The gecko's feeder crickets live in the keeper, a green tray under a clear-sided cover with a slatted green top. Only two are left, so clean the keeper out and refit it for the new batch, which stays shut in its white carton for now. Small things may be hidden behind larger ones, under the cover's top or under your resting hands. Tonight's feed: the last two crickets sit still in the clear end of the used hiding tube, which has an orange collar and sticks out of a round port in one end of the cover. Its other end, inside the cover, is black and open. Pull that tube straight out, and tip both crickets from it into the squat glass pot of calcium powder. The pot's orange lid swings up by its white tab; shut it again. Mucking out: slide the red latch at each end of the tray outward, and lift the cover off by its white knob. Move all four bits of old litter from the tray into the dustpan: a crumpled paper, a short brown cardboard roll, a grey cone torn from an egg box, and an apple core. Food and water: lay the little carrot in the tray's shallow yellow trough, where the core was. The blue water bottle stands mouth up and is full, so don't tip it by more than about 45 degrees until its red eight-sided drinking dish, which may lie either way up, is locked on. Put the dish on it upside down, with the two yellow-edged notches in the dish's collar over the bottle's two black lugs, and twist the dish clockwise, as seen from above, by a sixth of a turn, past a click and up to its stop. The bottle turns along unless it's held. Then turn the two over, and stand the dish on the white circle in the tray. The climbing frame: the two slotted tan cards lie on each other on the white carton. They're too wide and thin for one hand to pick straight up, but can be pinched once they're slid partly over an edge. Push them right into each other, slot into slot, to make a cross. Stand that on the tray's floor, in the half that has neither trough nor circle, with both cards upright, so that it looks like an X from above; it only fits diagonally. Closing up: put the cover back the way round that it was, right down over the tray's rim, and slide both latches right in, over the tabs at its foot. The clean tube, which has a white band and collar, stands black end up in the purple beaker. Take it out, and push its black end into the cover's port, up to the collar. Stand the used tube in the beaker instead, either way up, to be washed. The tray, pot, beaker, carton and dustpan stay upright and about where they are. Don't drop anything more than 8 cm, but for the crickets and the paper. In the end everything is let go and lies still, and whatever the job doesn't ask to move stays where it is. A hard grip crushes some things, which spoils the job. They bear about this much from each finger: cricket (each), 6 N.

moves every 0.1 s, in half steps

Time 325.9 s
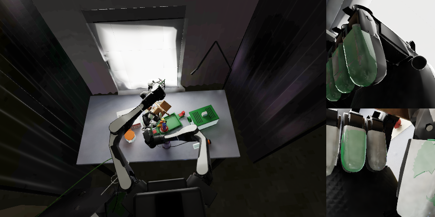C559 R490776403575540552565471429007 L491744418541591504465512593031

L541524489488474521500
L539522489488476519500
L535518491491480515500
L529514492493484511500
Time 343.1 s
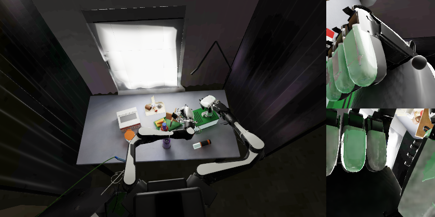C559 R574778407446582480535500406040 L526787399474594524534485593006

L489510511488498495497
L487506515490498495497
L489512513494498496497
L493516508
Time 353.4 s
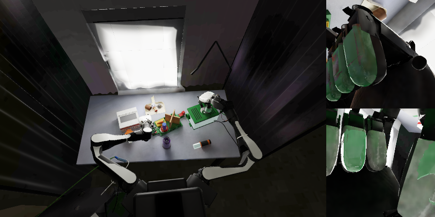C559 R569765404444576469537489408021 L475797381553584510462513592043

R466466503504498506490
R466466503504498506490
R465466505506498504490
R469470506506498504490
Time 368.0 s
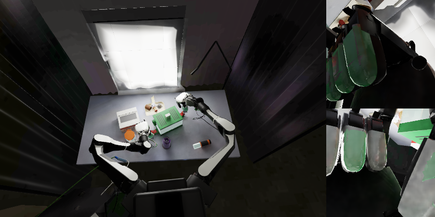C559 R534793422452577459546483413040 L472801377558573537454492589043

R506518502496502498500
R506516500
R506514502498500496500
R506514502
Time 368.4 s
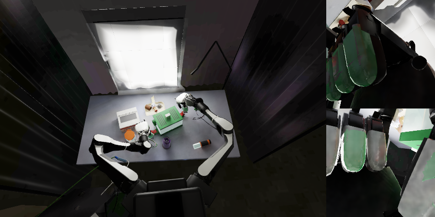C559 R535796423453578459545481413040 L472801377558573537454492589043

R504512500
R504512500496500498500
R506510500
R506510500
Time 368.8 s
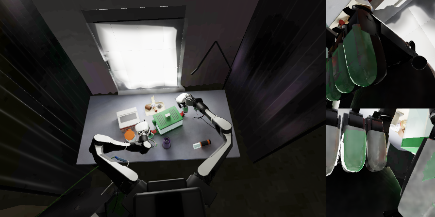C559 R535798424454578459545480413040 L472801377558573537454492589043

R504510498
R506510498
R506510498496500498500
R506510498
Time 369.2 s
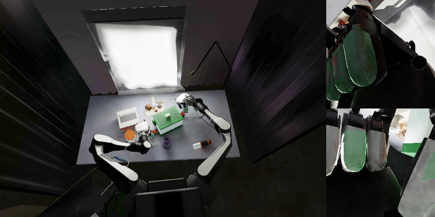C559 R536800424454578458544479413040 L472801377558573537454492589043

R504510500
R504512498
R504510498496500498500
R504506496
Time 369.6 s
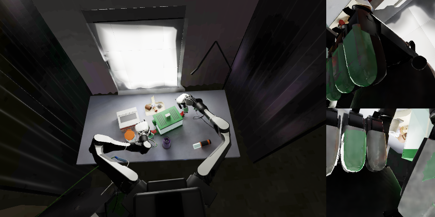C559 R537801424455579457544478413040 L472801377558573537454492589043

hold
hold
hold
hold
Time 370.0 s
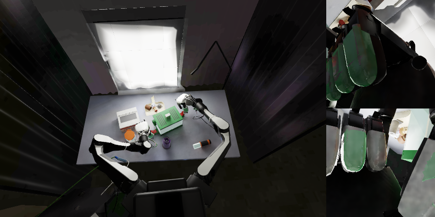C559 R537801424455578457544478413040 L472801377558573537454492589043

hold
hold
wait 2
R500510500 L502510502
R502518498 L504520504
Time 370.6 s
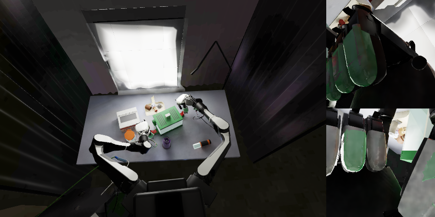C559 R537802424456578456545477414040 L472802378558573537454491589043

R504524496502502500500 L506526506
R502518498 L504522504
R502516498 L506518502
R502516498 L506518502
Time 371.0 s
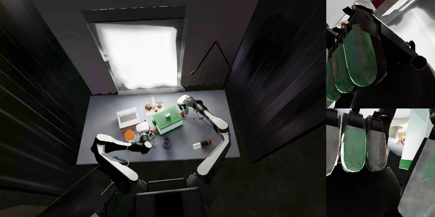C559 R538805423455579457544478413040 L473805379558573537454491589043

R502518496 L506518502
R500518496 L504518502
R502514498 L504516502
R502508500500502500460 L502510500500500500460
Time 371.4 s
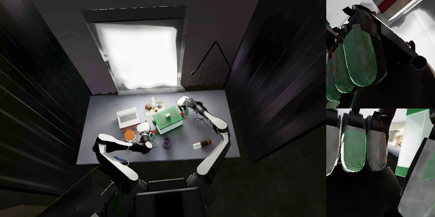C559 R538808423455578457544477413036 L473808379558573537454491589039

R500504500500502500460 L502506500500500500460
R500502502500500500470 L500502500500500500468
R500502502500500500483 L500502500500500500484
R500502502500500500483 L498502500500500500484
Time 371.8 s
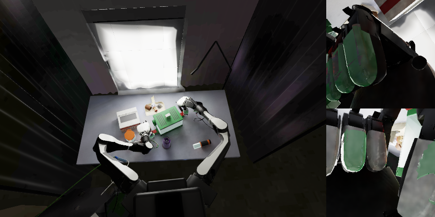C559 R538808423455578457544477413019 L474808379558573537454491589019

R500502502500500500483 L498502500500500500484
hold
hold
hold
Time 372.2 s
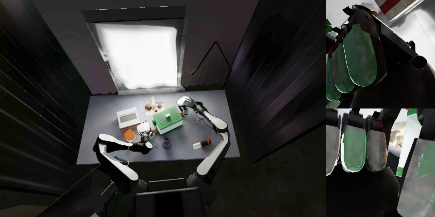C559 R538808423455578457544477413019 L474808379558572537454491589019

hold
R496500498 L502500502
R492500495 L506500504
R490500495 L508500505
R488498495 L510500507
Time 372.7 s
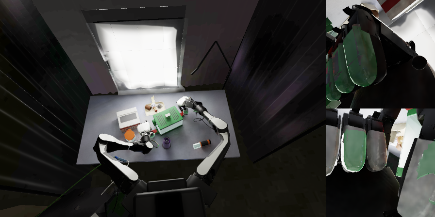C559 R538808423455578457543477413019 L475808380558572537455491589019

R488498495 L510500505
R486498495 L510498505
R490498497 L506498504
R490498497 L506500504
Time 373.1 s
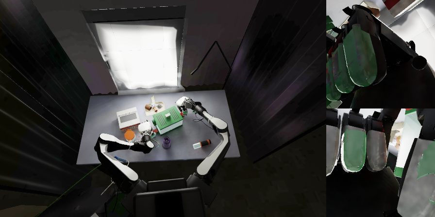C559 R536808422455578457543477413019 L476808380558572537455491589019

R488498495 L508500505
R484498495 L510498505
R485498493 L510498505
R484498495 L512498505
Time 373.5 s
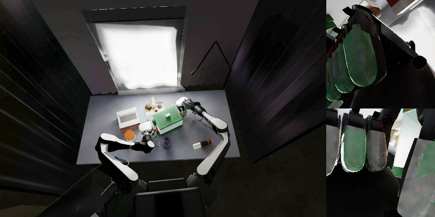C559 R535808421455578457543477413019 L477808381558573537455491589019

R488498495 L510498505
R490498497 L508500505
R492498497 L508500503
R492498495500498502522 L508500501500500498524
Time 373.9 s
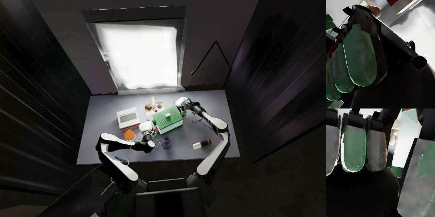C559 R535808421455579458543477412020 L477808381557573537454491588019

R492498495500498502522 L508500501500500498524
R492498495500498502519 L508500501500500498521
R498498498500500500512 L504498500500500500512
R502496502500500500508 L502498500500500500508
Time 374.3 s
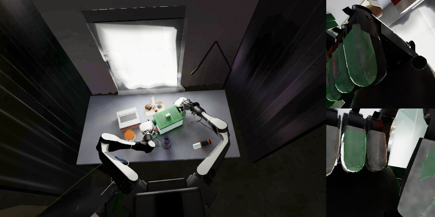C559 R533809420455578457544477413031 L478808381558573537454491589033

R504498502502500500506 L500498500500500500506
R502498500500502500505 L498500500500500500505
R502500500500500500505 L498500500500500500505
R502500502500498498505
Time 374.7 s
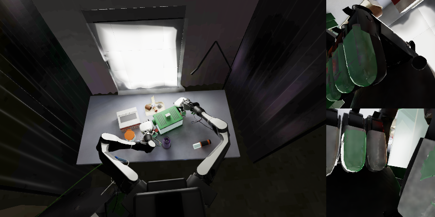C559 R533808421455579457544478413032 L478808381558572537454491589034

R500500500500502502505
R500500500500500500505
hold
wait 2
R502488498502498500500 L498488502502502500500
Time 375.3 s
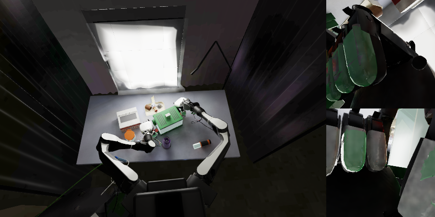C559 R533808420455578457544478413033 L478808381558572537455491589035

R504478498504496498500 L494476502
R506470498504496496500 L488468503504502500500
R506468498504496496500 L488464505506502498500
R506468498504496496500 L486466505506502500500
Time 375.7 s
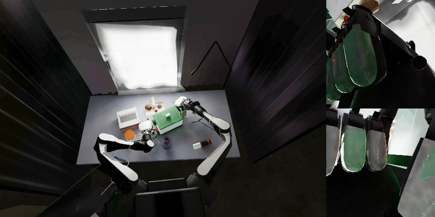C559 R534804420458580458546479414033 L477804381559572537456490589035

R506468498504496498500 L486466505506502500500
R508472499504496498500 L488468505506502500500
R508472495506496498500 L488468505506504500508
R509474493506494496500 L487468507508504499508
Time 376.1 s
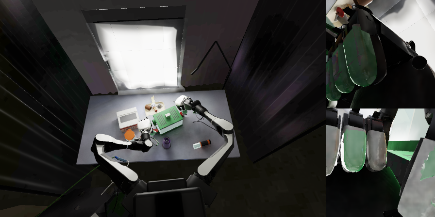C559 R534799420459582459547481414033 L476799382560571538458487590035

R509474491508492495500 L485466509508504499507
R509474491508494497500 L483468509508504501506
R509474491508494497500 L485466509510504501505
R509472491508494497500 L487466509510504499500
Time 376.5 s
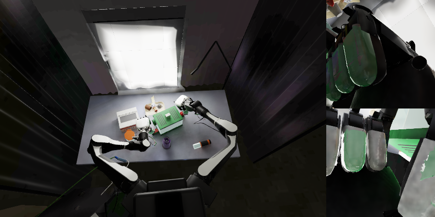C559 R536794418464585462551484416033 L474793383562568540462482591038

R509476493506494496500 L487472507506502498500
R505478490508494497506 L487472507506504500512
R503478486508494497506 L489470509510506501512
R503478484510492495506 L489466509512506501510
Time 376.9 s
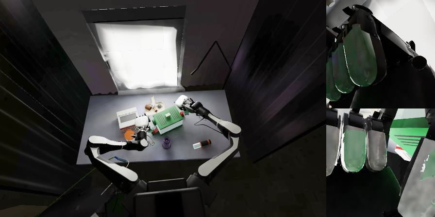C559 R536791415468588465554486417034 L473787385564565541465477591044

R503476484510490495506 L487468509510504501507
R503476484510490495505 L487468507510504501505
R501476484510492497505 L489466509510506501505
R503484490506496498505 L492478505506504500500
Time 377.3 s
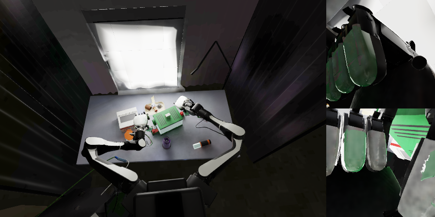C559 R536787412473591468558490420035 L472782386565563542469471591046

R501484488508494497508 L492478505508504499512
R497482484510492495508 L496472504510506499511
R496478478510490495507 L496468504512508501510
R494478475510490495506 L494468506512506501507
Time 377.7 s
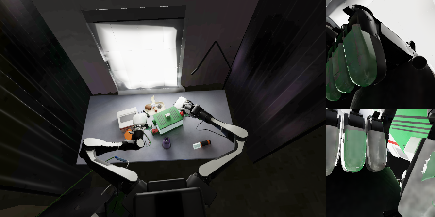C559 R536784409477593473562493422037 L472777387568559543473465590052

R496478478512490495505 L494468506512506501506
R499484486508492497505 L494480504506504500505
R497486484508494497508 L498482502506504500505
R494486479508494495508 L502480502510506501505
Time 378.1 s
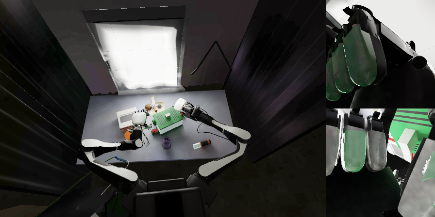C559 R535781406480595477565496424039 L472773388570557544476460589053

R492484475513488491507 L504476502512508501505
R488484473511488493506 L504478502512508501505
R490484473510490495506 L502480502510506501500
R492486473510492495509 L504484504510506501500
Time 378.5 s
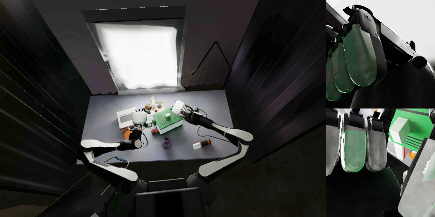C559 R533778402485597483570498429041 L474768388572553544481454587054

R492488473513490493508 L508486507512506501500
R490490471511490493507 L509488509512506501500
R488492469511490493506 L507490511510506501500
R488492469511490493506 L511490509510508499500
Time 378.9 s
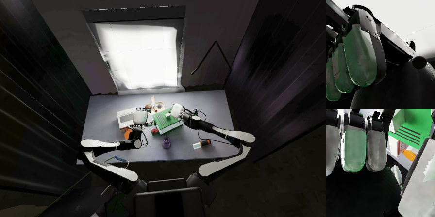C559 R530776397490599490575501433044 L476765390574550545485447583054

R494494479507492492505 L508494507508504501500
R492496479506494494508 L502500504
R488496477508494497508
R488494475511490493508
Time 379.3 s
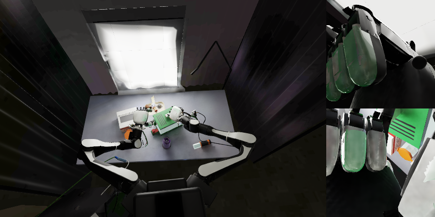C559 R528774393493600495578502437047 L477765390575549545486445582054

R484496469511490493506
R484496471511490493505
R490498477509492493505
R488498477506492494508
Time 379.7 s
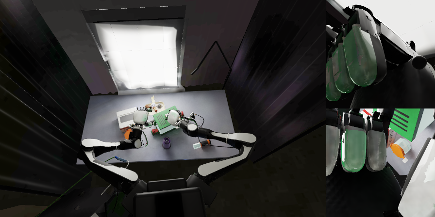C559 R525774388497600501581503442048 L477765390575549545486445582054

R486498475508492495508
R482500473508492495507
R480500470508490495506
R482500471508490495506
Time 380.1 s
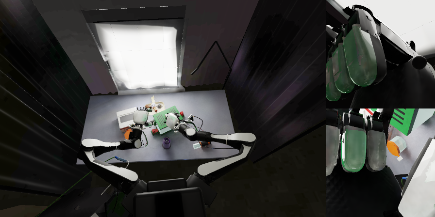C559 R522773384500600507584504446051 L477765390575549545486445582054

R480500470508490495505
R488502479506494496505
R486504479506494496505
R484504477506494494505
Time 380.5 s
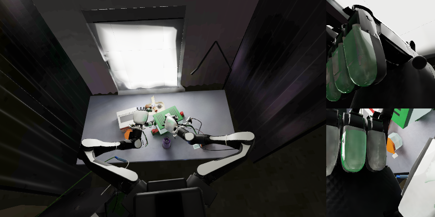C559 R520773380503599512586504450051 L477765390575549545486445582054

R480504472508492495505
R476504468508490497505
R478504468508490497505
R478506468506490494505
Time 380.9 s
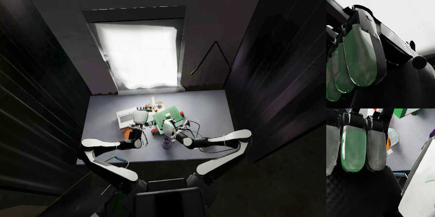C559 R517773375505598519589504455052 L477765390575549545486445582054

R486506479504492496500
R484506479504492496500
R486506477508494497500
R480508470508492497500
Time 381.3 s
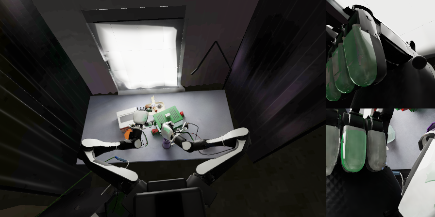C559 R514774372506597524591504459052 L477765390575549545486445582055

R479512466506490496500
R479512466506490494500
R478510468508490495500
R482508473506492498500
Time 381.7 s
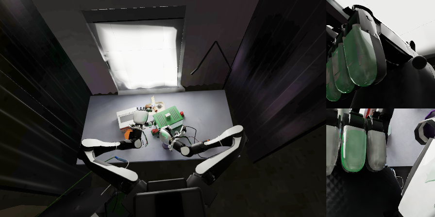C559 R511775367508595530593504465052 L477765390575549545486445582055

R482510473504492498500
R484514473506494496500
R482516471506492496500
R481516466504492496500
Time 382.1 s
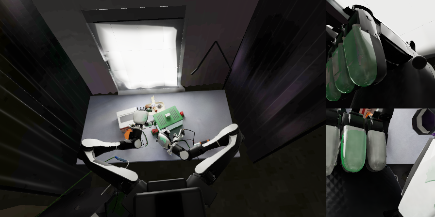C559 R508777363509593535595503469052 L477765390575549545486445582055

R482516469506492496500
R482514471506492498500
R484516471504492498500
R491512481
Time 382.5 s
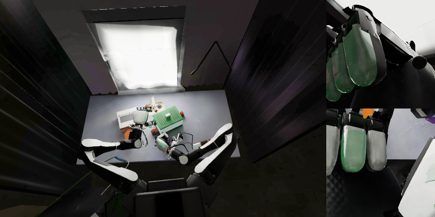C559 R505779358508592539596503474052 L477765390575549545486445582055

R493512483502496498500
R493510483
R493512481504496498500
R493512481
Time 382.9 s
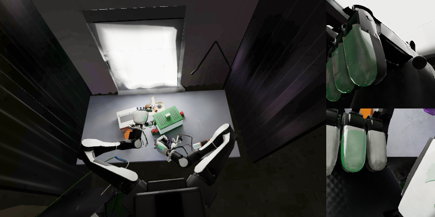C559 R504780355508590542597502476052 L477765390575549545486445582055

R495512484502496498500
R495512486502496498500
R495510490
R497510490502498498500
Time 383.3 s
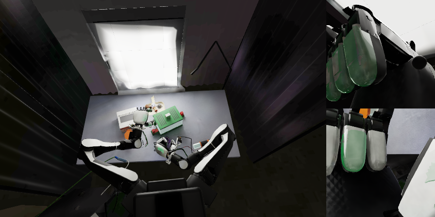C559 R504782353508590543598502478052 L477765390575549545486445582055

R497508492
R497508490502498498500
R497506492
R497508490502498500500
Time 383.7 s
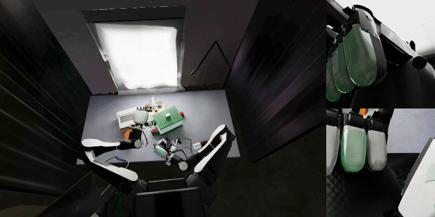C559 R503783351509589545598501479052 L477765390575549545486445582055

R497506492504498500500
R497508492
R497508490502498498500
R497508490
